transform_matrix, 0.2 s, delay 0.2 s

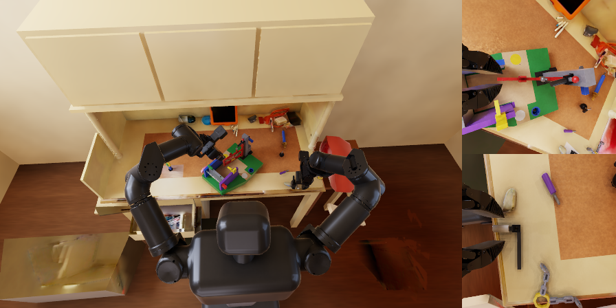R 417 -346 18, 7 -1 -100, -12 -99 0, 39. L 553 63 154, 25 -40 -88, -85 -53 0, 16. Camera -165 36 1249, 55 -2 -83, -5 -100 -1
right matrix: 0.990 -0.122 0.071 0.417 -0.122 -0.992 -0.012 -0.346 0.072 0.004 -0.997 0.018; gripper: 0.039
left matrix: 0.469 -0.847 0.252 0.553 -0.744 -0.532 -0.403 0.063 0.476 0.002 -0.880 0.154; gripper: 0.016

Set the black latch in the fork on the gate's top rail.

right matrix: 0.990 -0.122 0.076 0.418 -0.122 -0.993 -0.007 -0.345 0.076 -0.002 -0.997 0.018; gripper: 0.000
left matrix: 0.468 -0.847 0.253 0.553 -0.744 -0.532 -0.404 0.063 0.476 0.001 -0.879 0.153; gripper: 0.017
